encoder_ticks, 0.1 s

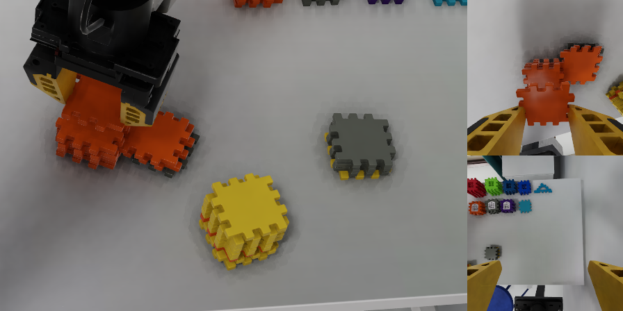R joints -12 77 98 -84 -6 -10, 276 -352 301, 46 1 -89, 0 -100 -2, 94. L joints -38 100 72 -62 1 -12, 243 121 74, 0 0 -100, -43 -90 0, 43. Camera -247 215 721, 54 -24 -81, -15 -97 19
1909,2929,3166,1089,1980,1929,94,1618,3181,2863,1339,2055,1911,43

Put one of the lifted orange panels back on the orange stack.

1909,2929,3166,1089,1980,1929,94,1622,3186,2861,1345,2057,1914,38
